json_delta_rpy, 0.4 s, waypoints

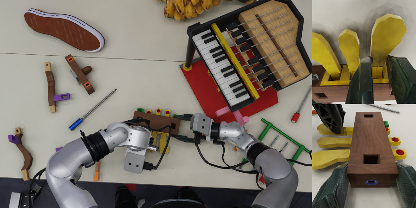R 309 -24 27, 19 93 -33, 98 -20 1, 50. L 273 73 28, 17 -4 -98, 26 97 1, 17. Camera 87 38 933, 31 0 -95, -2 -100 0

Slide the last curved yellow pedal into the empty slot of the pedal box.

{"right": {"position": {"x": -0.1, "y": -0.9, "z": -2.1}, "rotation": {"roll": -0.3, "pitch": 0.4, "yaw": -0.1}, "grip": 0.08}, "left": {"position": {"x": 10.8, "y": -1.3, "z": -0.1}, "rotation": {"roll": -0.1, "pitch": -0.7, "yaw": -0.1}, "grip": 0.00}}
